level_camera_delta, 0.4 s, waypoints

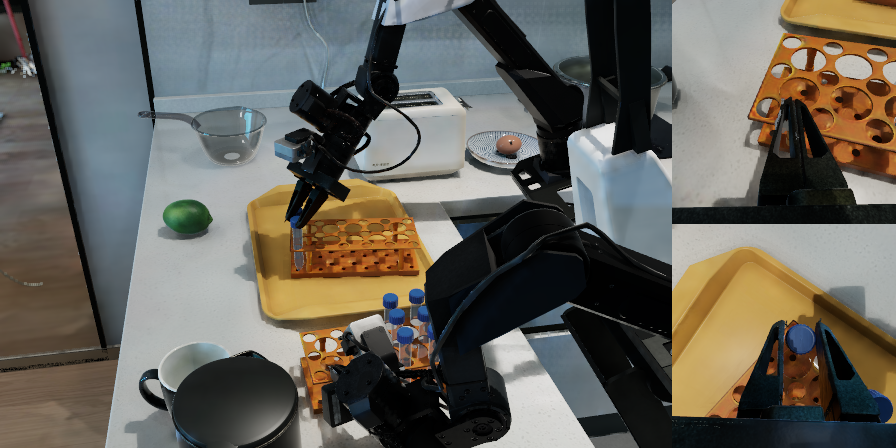R -61 543 928, -48 75 -45, -68 0 74, 21. L 1 591 628, -46 29 84, 88 4 47, 0. Camera 658, 0 51 86, 100 0 0

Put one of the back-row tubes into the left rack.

R497451498499500502489 L507515498499499494500
